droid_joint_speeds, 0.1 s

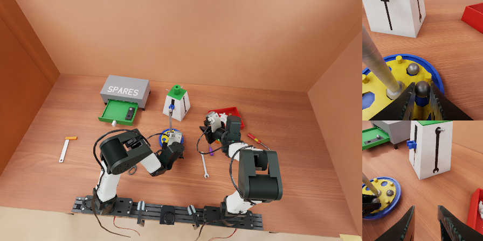R joints 3 91 35 21 -37 -22, 376 -132 121, 63 62 -47, 70 -71 -1, 27. L joints -52 115 35 46 -35 -21, 332 -8 34, 87 -17 -46, -19 -98 -1, 17. Camera -132 -47 920, 55 3 -83, 9 -100 2

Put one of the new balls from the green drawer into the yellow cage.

[0.00, 0.00, 0.00, 0.00, 0.00, 0.00, 0.71, 0.02, -0.03, 0.01, -0.03, 0.02, 0.01, 0.98]
